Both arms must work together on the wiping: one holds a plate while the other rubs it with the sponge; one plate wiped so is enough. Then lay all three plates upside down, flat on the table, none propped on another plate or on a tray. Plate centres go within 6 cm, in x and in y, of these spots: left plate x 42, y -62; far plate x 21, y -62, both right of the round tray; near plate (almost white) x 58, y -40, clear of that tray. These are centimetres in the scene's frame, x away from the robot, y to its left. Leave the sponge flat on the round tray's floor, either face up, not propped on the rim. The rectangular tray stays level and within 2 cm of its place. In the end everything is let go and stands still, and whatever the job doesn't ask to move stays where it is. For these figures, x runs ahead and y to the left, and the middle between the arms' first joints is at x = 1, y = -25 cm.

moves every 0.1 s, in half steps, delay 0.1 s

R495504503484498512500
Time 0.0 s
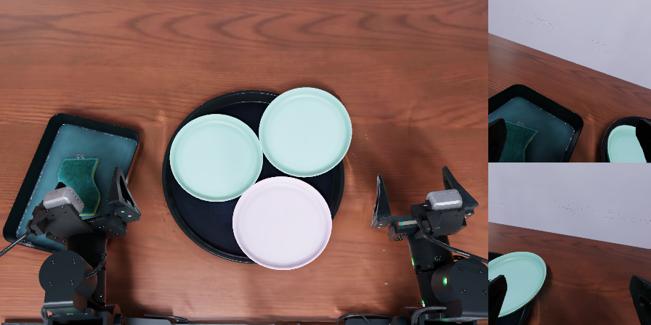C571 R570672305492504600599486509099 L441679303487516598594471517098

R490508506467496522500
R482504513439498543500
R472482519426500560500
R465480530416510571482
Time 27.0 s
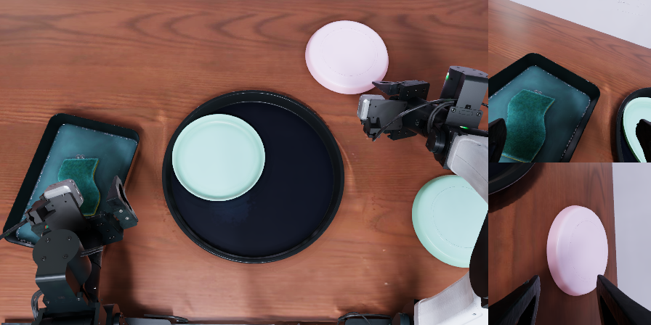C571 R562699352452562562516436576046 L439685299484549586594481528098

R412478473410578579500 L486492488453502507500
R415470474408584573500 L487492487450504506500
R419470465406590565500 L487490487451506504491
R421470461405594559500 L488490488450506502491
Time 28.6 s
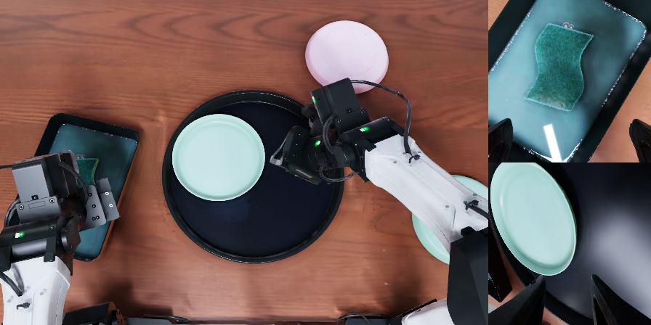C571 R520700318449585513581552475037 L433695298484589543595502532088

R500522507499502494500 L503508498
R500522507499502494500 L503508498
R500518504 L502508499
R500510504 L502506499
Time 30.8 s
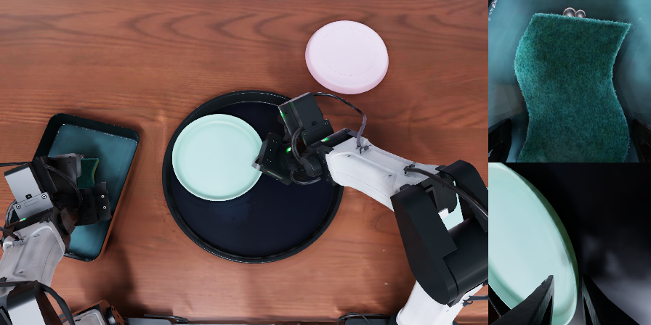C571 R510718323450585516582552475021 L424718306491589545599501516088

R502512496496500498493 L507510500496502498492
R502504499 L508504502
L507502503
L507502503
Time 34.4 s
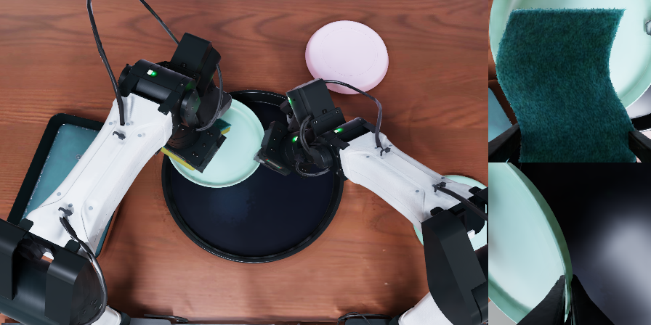C571 R509703322444581515577558475005 L481682319503599510584503446063

hold
hold
hold
hold
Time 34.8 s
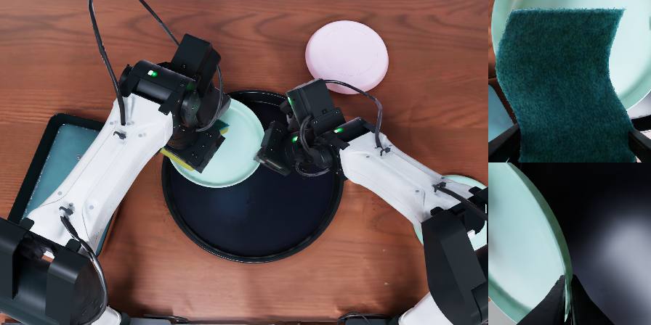C571 R509703322444581515577558475005 L480682319502600510584504446062

L497520499497508502490
L495538499491516505490
L492552495490518506490
L492552498491520505490
L493544497495516503490
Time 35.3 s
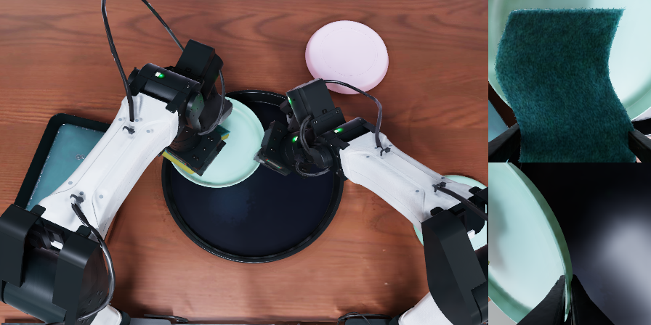C571 R509703322444581515577558475005 L480690319500600506581503441062

L495538499497512502490
L482526506498508501490
L470516513
L458510520
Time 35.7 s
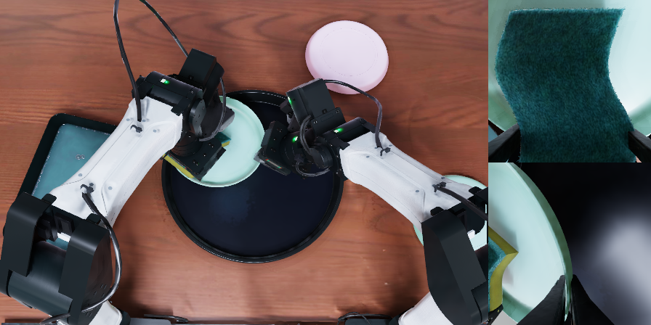C571 R510703322444581515578558475005 L479694320500600506578504438062

L454508520
L481508507
L504508495
L533508481
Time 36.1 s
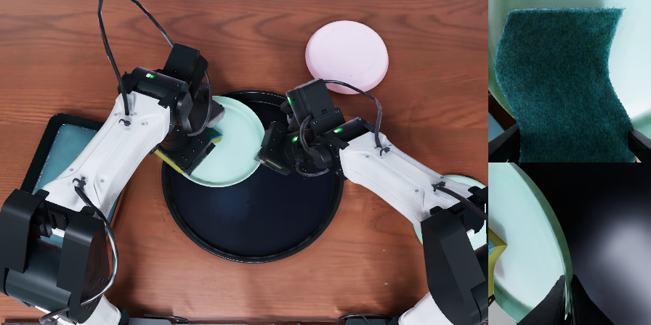C571 R510704322444582515578558475005 L476695321501600505578503437062

L554510470
L560510464
L553512464
L516510484495496499490
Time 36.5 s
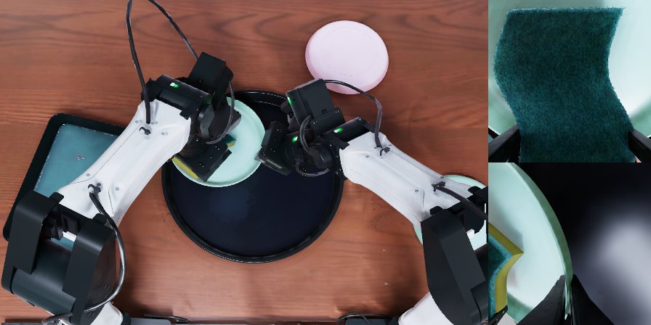C571 R510704322445582516578557475005 L484696318499600507577506436062

L488508500496496500490
L457506518
L435504532
L431504536
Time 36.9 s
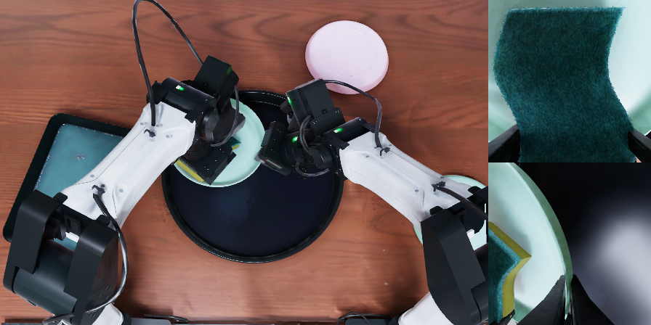C571 R510704322444582515578558475005 L482696319501600506578503438062

L437504535
L472506516
L500506500
L529508483
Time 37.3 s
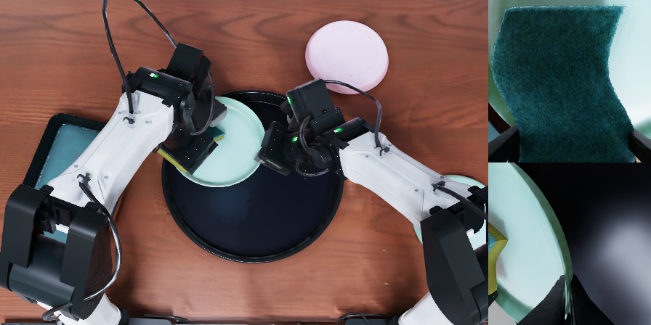C571 R510704322444582515578558475005 L477696322501600506578503437062

L553508471
L559510467
L554512466
L518512483495496499490
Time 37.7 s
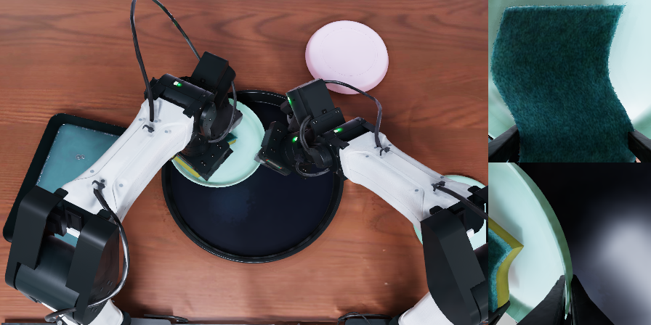C571 R510704322444581515577558475005 L485696319498600508577506437062

L488510500495496499490
L457508518
L436508533
L431506536
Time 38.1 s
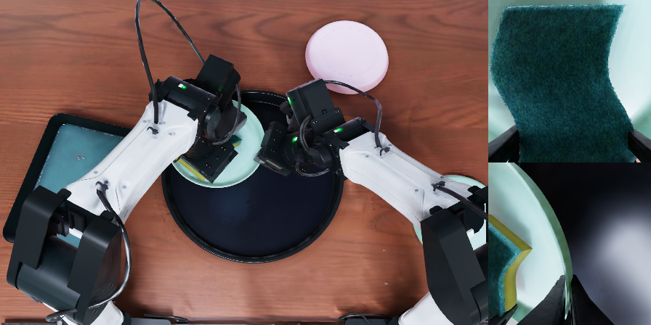C571 R509704322443581514577558475005 L482696320501600506578503438062

L437506535
L471508515
L499510498
L528510481
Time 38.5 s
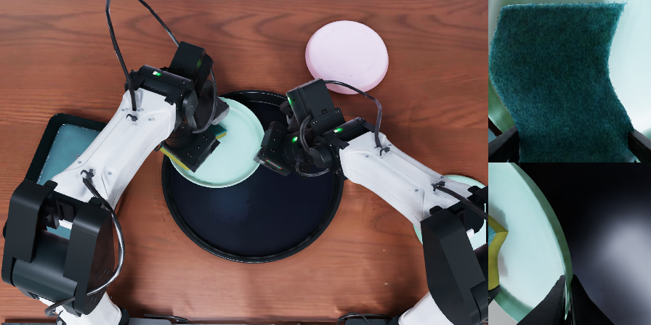C571 R509704322444581515577558475005 L478697323502600506578502437062

L550512470
L557514466
L553514464
L515514482493498500490
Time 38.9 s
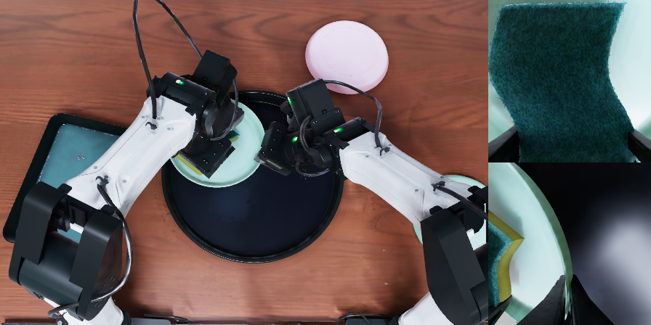C571 R510704322444582515578558475005 L484697321499600508577506437062

L487512498495498499490
L456510517
L434508530
L429508533
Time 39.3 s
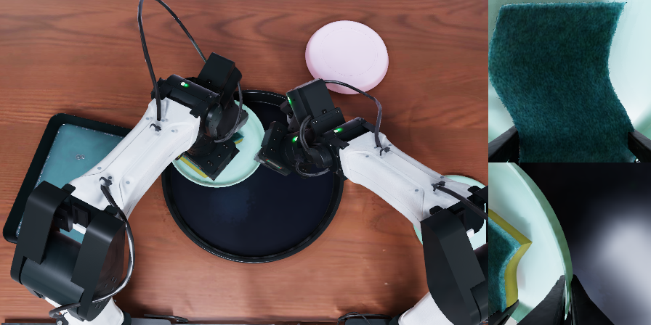C571 R510704322444581515578558475005 L483697322502600507578503438062

L437508531496502505490
L473510514496502505490
L499510498497502507490
L502490492497500507490
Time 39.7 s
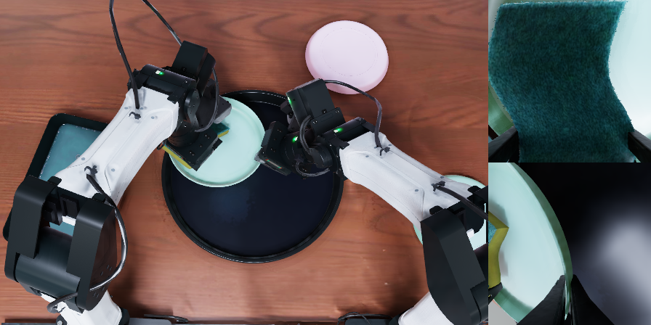C571 R510704322444582515578558475005 L479698325503600506577502437062

L500472488497498507490
L505446488
L511424487
L507408496506500499490
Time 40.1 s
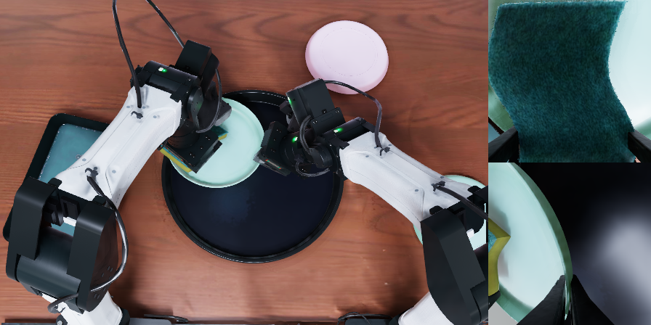C571 R509703322443581514577559475005 L478695321498600502578502437061

R503502501 L500396504511500496490
R503502501 L490402511513498495490
R505502501 L484412512515500494490
R504502502 L488436512513500495490
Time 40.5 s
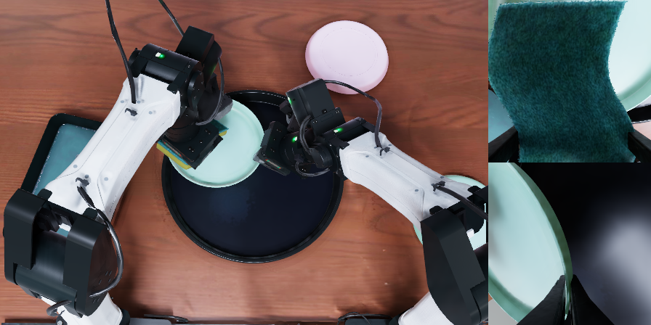C571 R509703322443581515577559475005 L478683320498600501578502437061

L489454509510500497490
L495462508510502497490
L497466507509502495490
L497466507509502495490
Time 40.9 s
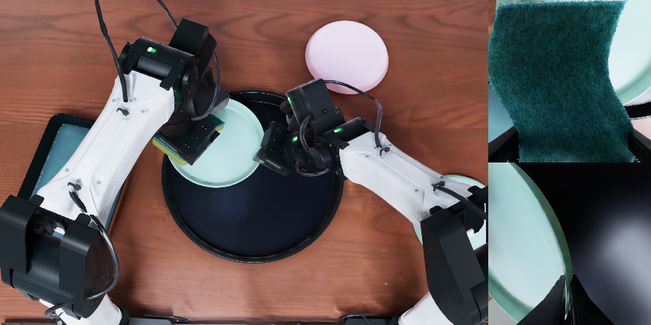C571 R509703322443581515577559475005 L477681320498600501578503438061

L497466507509502495490
L498470504507502496490
L499480503505502497490
L500492500
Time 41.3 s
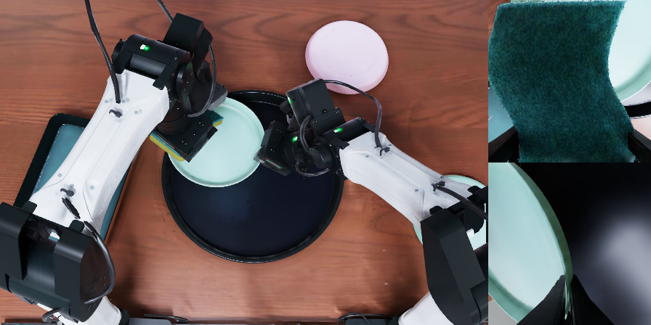C571 R509704322444581515577558475005 L477678321499600505578504438061

hold
hold
hold
R523498500 L508502498502500496490
R546496503 L517500497507498491490
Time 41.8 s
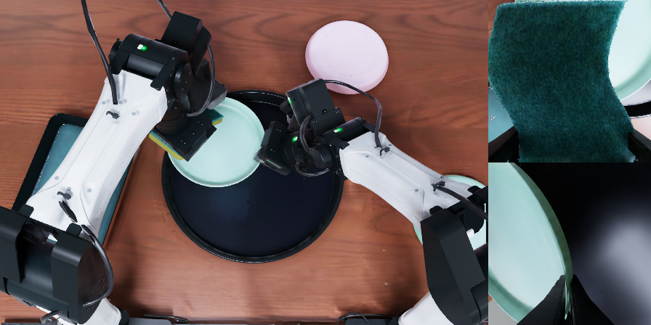C571 R510704323444581515577558475005 L477677321499600505578504437061

R588492503 L532502491511496487490
R613494498 L546508484510494482490
R633496493498494501496 L558512477509490476490
R638500490497490502496 L570516473511490472490
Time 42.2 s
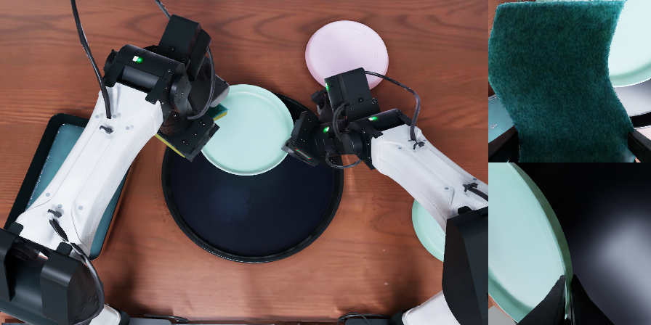C571 R529700327446582519577557471005 L481676322506598517579505439061

R630482500502484499496 L565516473509488472490
R618458518512480497496 L558514472506490475490
R590416549527472491496 L546516475500490481490
R571398558532470483496 L538518478498492485490
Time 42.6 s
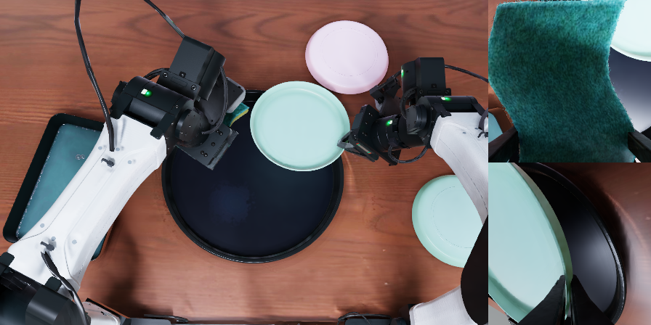C571 R553693329450584519580554473005 L489675321518595527581502442061

R567402565539464468496 L526534482496494489490
R573418568544460453496 L516550484493496492490
R590460577548458432496 L510576482491498496490
R601494584549458415496 L510592482491498496490
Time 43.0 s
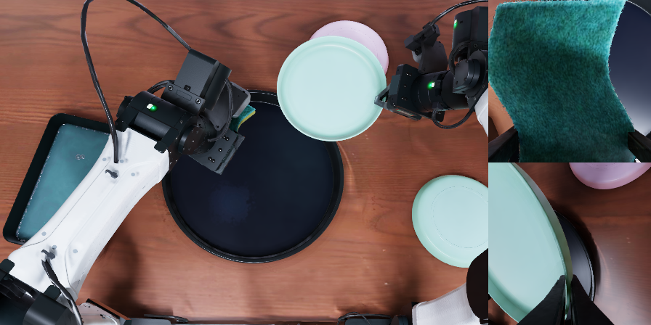C571 R564673342463585537592539502005 L491680320521593530583500444061

R608520587547462402496 L509602480492498498490
R614528586543466396496 L508608479490500499490
R616532573533474387496 L508612479488500500490
R614548555524484383496 L506618478487500501490
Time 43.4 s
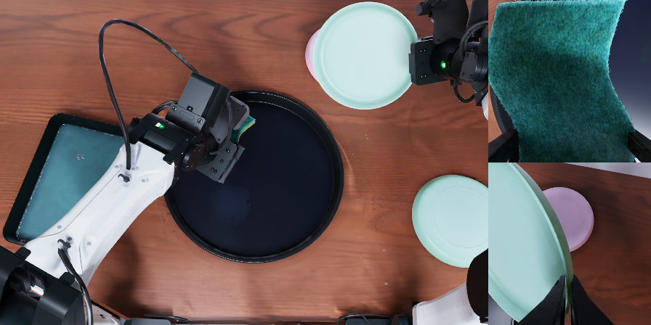C571 R580667361497575566596484523005 L492693321522592532583500444061

R614542535515496380496 L504620475485500502490
R611534518511506377496 L503616473485500502490
R606516491502520378496 L505598474485500502490
R601504466497534378496 L504584472485500502490
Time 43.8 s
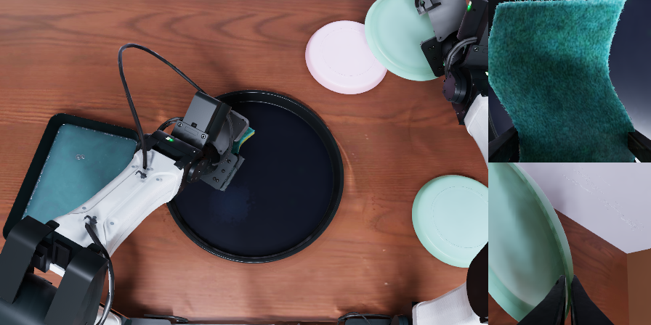C571 R596665370531551580573433514005 L492705321522592532583499444061

R598496426489552383496 L505570474487500501490
R594492393481568390496 L504564475488500500490
R579526374471572412496 L503562473488500500490
R562554370467572433496 L503562473487500501490
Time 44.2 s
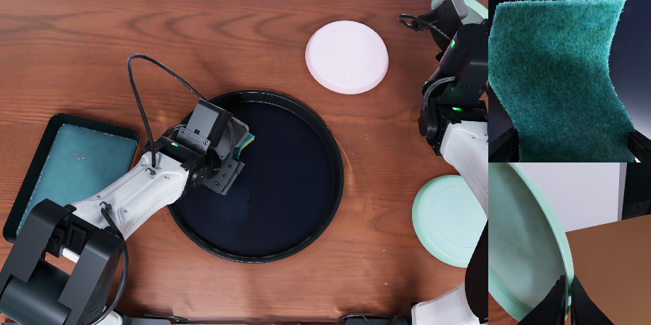C571 R612656361573506568519402489005 L492712321522592531583499444061

R537602401463554461496 L503552473487500501490
R519640438460536480496 L503544473488500500490
R506650466464520491496 L503536473488500500528
R499636479475510496496 L504534472488500500528
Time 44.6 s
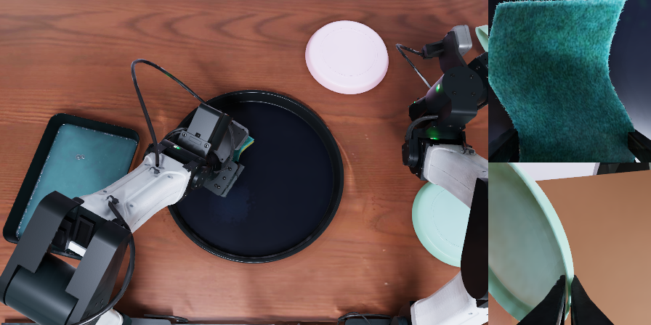C571 R617666350586497550500400494005 L492715321522593531583499444066

R495608484481506500496 L503534473488500500522
R493588488484502500496 L504534475488500500500
R493576488487502501496 L500514472491500501500
R491572489487500501496 L495488475493500500500
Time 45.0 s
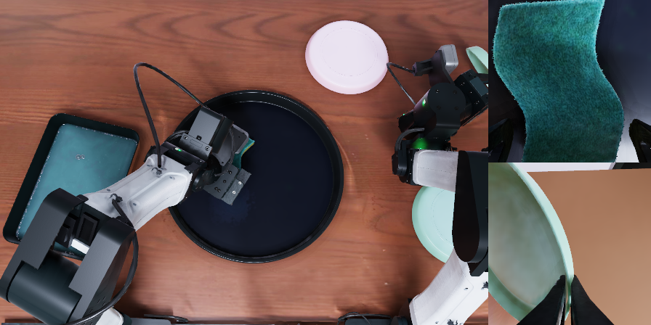C571 R618674349587497549499400497005 L492717319521594528583498444088

R491574489485500502496 L488456479
R490572487487500501496 L485430486
R492562486488500503496 L478410499509500495500
R492556486487500501496 L469402507509500495500
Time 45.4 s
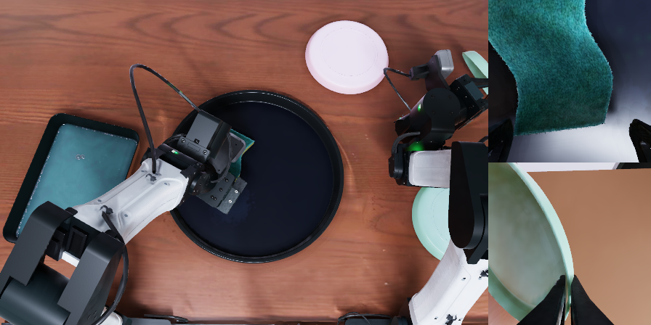C571 R618679349587497549499400497005 L489712312520596522583496444088

R493548488485500506540 L458396516511500496500
R496548489485500509540 L455390518513504495500
R479560480479500524527 L456396512513506495500
R462560471480500537500 L460404507513506495500
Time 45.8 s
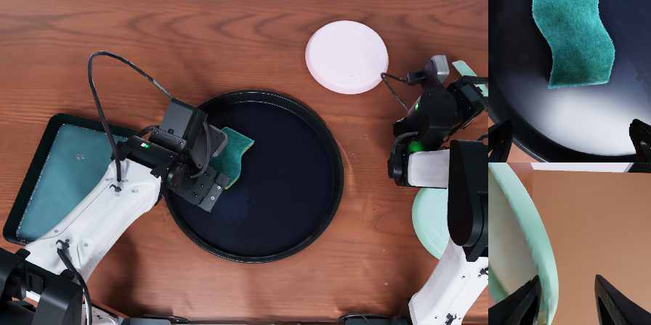C571 R617686349587507548502401511045 L480699311519596521584495447088

R449562465492502545500 L471422506513508495500
R447564466506506545500 L478434506512508497500
R457576474508508542500 L489452509511506498500
R461580481510508536500 L495464512511506498500
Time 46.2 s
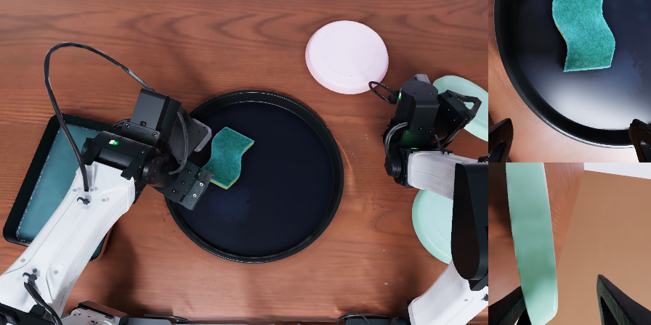C571 R610697342584532544522406527046 L476691310520595522584495445088

R466574490511506531500 L498470513510504497500
R470580492507506524500 L497472511510502497500
R475586489500504516500 L497472511510502497500
R477586485497504511500 L497472511508502498500
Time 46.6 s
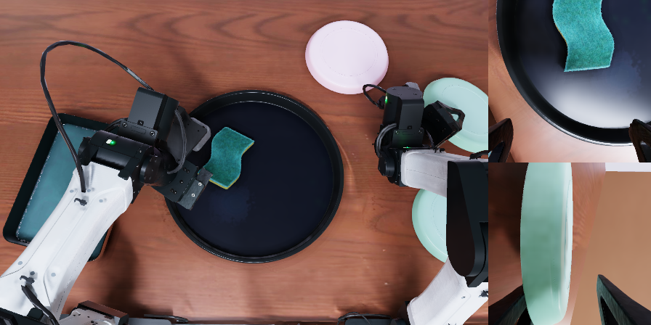C571 R606706342580540544533408523046 L476691310521595523583495445088

R466566474496502509500 L499476510508502498500
R452548466494502510500 L501486506
R440536454493502511500 L501496502
R438522451497504511500
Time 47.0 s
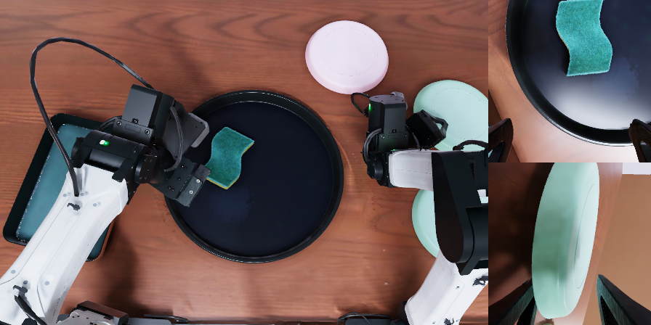C571 R599713339577547543537412529046 L476688311522594526583496444088

R447496457505508509500
R459480462509510507500
R478484476511510503500
R491488489513508502500
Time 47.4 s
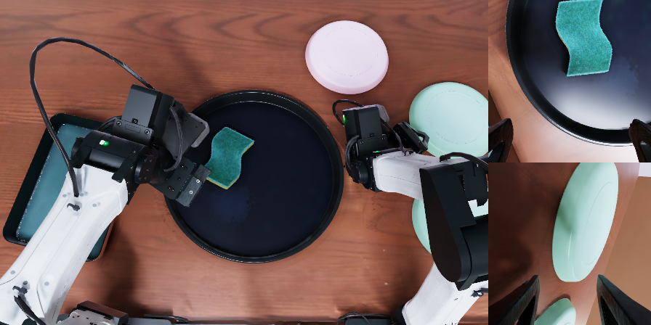C571 R592712334575551542541414531046 L476688311522594526583496444088

R499496491509508499500
R501500490503506498500
R501500490502504496500
R501500490
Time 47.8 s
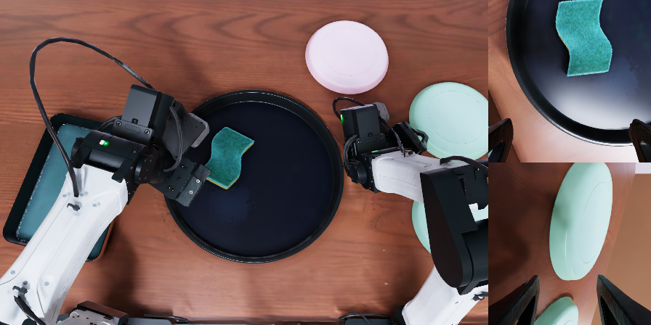C571 R591711334576550542543414527046 L476688311522594526583496444088

R501502490
R501502490
R502504492
R502506492
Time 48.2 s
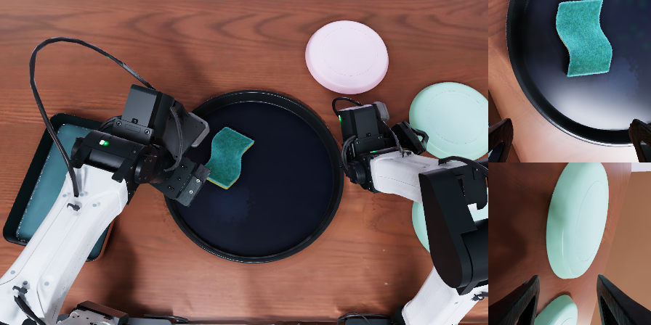C571 R591711334577549542542413525046 L476688311522594526583496444088

R502506492
R502508492
R502508492
R501506495
R501504497
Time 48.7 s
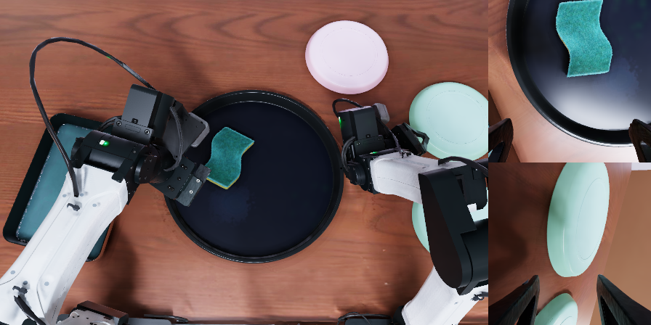C571 R591711333577549542541413525046 L476688311522594526583496444088

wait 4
R493484497
R489466493
R478432494504500502507
R470402501512502505507
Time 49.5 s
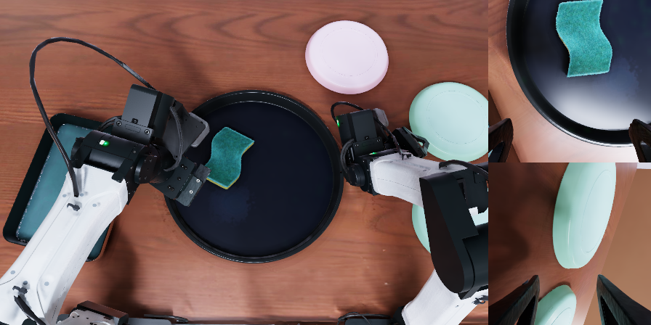C571 R591710329577550539540414532048 L476688311522594526583496444088

R465384512519504505508
R464380517524504505505
R470402516522504506505
R476422514522504506500
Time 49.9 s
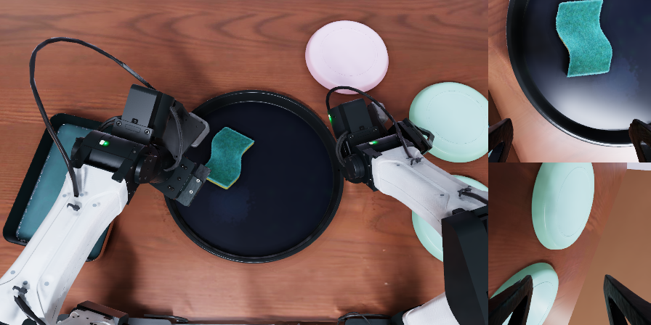C571 R585694327577550539539414533059 L476688311522594526583496444088

R486448515517504506500
R491466517516504504500
R494474517514504503500
R495476515511502503500
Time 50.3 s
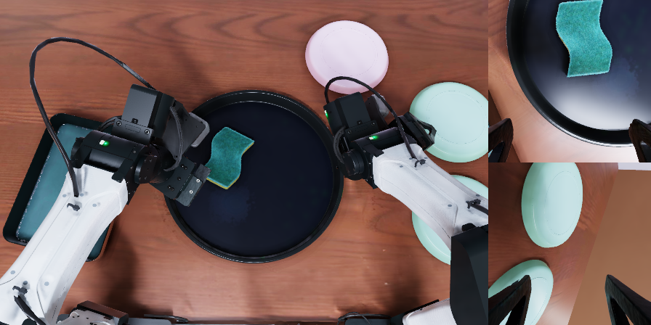C571 R584690327577550540541414530060 L476688311522594526583496444088

R493476516511502503500
R493476516510502501500
R497480514508502502500
R498488508
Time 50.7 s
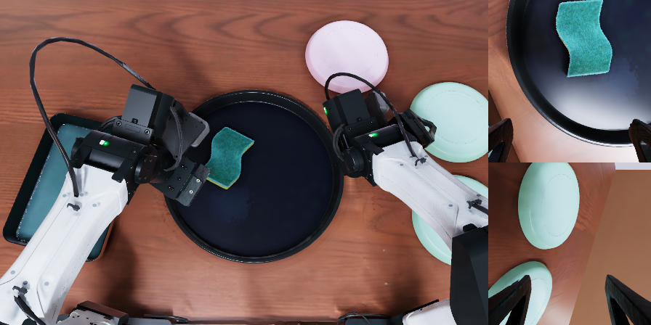C571 R584689328577549541541413527060 L476688311522594526583496444088

R501496502
hold
hold
hold
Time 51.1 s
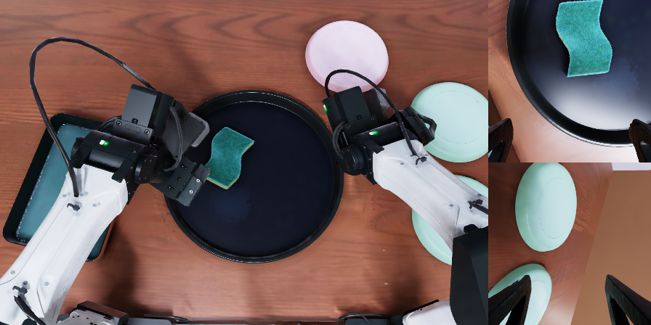C571 R583688329577549541542413526060 L476688311522594526583496444088

hold
hold
hold
hold
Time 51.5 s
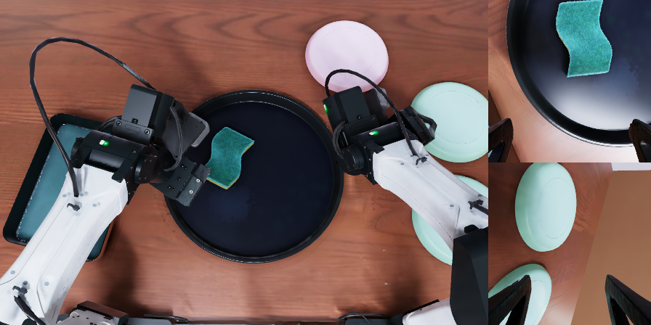C571 R583688329577549541542413526060 L476688311522594526583496444088

hold
hold
hold
hold
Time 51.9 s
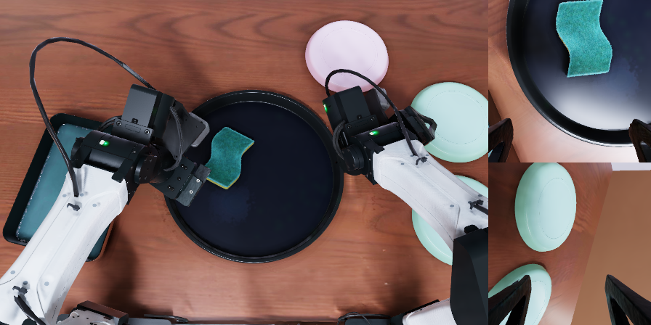C571 R583688329577549541542413526060 L476688311522594526583496444088

hold
hold
hold
hold
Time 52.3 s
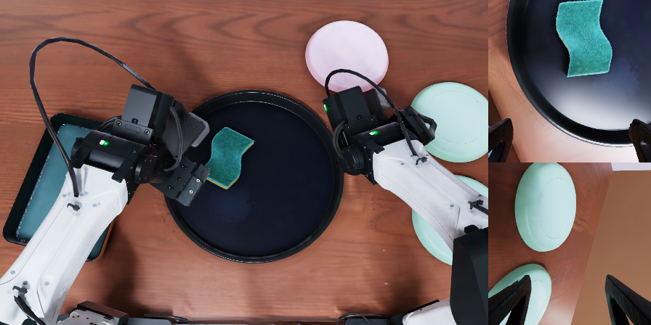C571 R583688329577549541542413526060 L476688311522594526583496444088

done
